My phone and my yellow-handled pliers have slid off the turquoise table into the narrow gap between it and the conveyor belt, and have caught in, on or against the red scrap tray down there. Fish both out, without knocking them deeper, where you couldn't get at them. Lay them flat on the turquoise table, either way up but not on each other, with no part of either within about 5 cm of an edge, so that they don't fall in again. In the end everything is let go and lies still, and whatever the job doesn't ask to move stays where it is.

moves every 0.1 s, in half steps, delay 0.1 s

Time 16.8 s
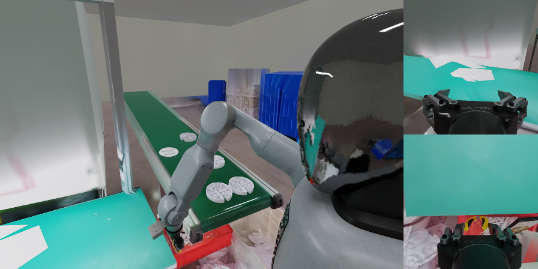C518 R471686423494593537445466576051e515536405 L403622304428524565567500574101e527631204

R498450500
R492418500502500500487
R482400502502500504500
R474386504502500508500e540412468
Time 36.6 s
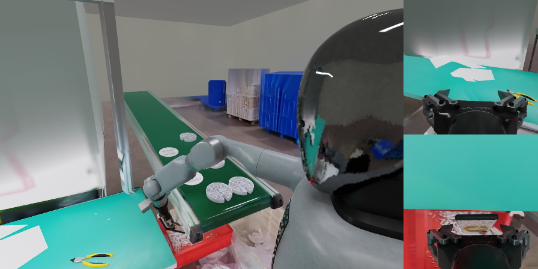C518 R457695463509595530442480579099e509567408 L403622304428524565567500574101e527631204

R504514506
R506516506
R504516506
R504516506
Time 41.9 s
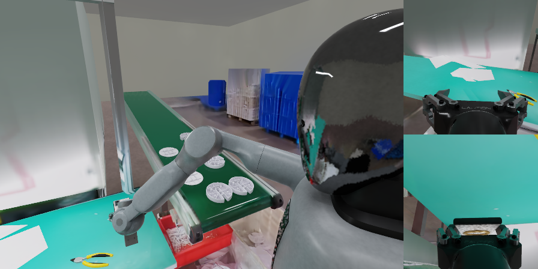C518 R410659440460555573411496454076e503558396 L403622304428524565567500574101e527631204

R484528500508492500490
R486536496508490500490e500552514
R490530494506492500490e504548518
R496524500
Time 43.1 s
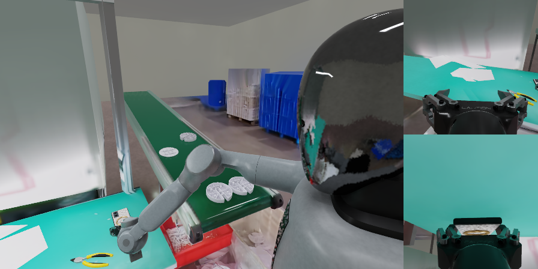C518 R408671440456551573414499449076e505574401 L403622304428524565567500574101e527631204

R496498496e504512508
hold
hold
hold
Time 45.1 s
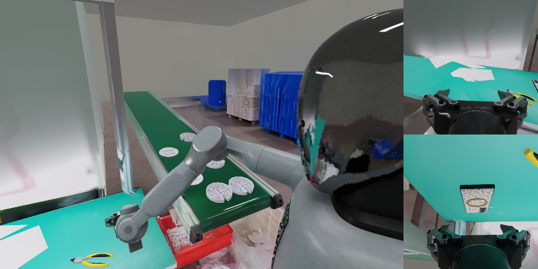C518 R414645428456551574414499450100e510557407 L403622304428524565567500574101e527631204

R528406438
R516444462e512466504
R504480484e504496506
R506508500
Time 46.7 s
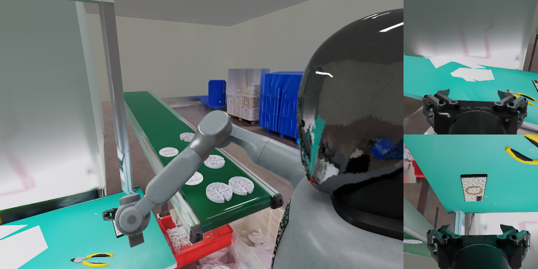C518 R417635422455551573414498449100e512550408 L403622304428524565567500574101e527631204

hold
hold
hold
hold
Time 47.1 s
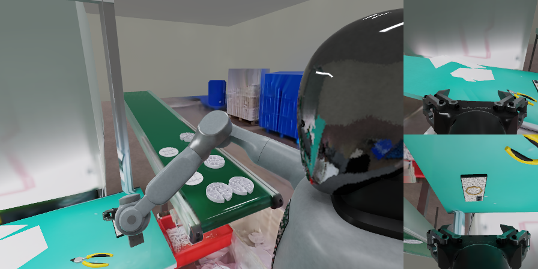C518 R417635422455551573414498449100e512550408 L403622304428524565567500574101e527631204

done
